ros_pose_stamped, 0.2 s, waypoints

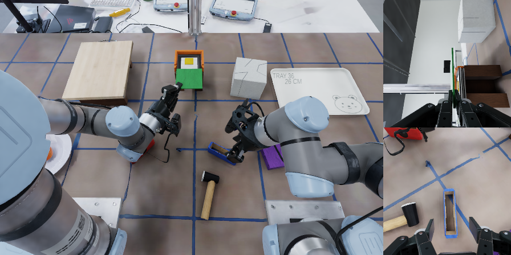R 279 -125 108, 18 32 -93, 87 -49 0, 60. L 502 61 153, 88 -47 0, 0 0 -100, 3. Camera 4 -2 725, 49 2 -87, 2 -100 -1
right_pose: {position: {x: 0.2793, y: -0.1252, z: 0.1077}, orientation: {x: -0.849, y: -0.494, z: -0.163, w: 0.094}}
right_gripper: {position: 0.0598}
left_pose: {position: {x: 0.5024, y: 0.0610, z: 0.1529}, orientation: {x: -0.361, y: 0.607, z: -0.607, w: 0.364}}
left_gripper: {position: 0.0033}

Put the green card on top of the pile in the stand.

right_pose: {position: {x: 0.2792, y: -0.1252, z: 0.1075}, orientation: {x: -0.849, y: -0.494, z: -0.163, w: 0.094}}
right_gripper: {position: 0.0596}
left_pose: {position: {x: 0.5163, y: 0.0619, z: 0.1391}, orientation: {x: -0.362, y: 0.607, z: -0.606, w: 0.364}}
left_gripper: {position: 0.0003}
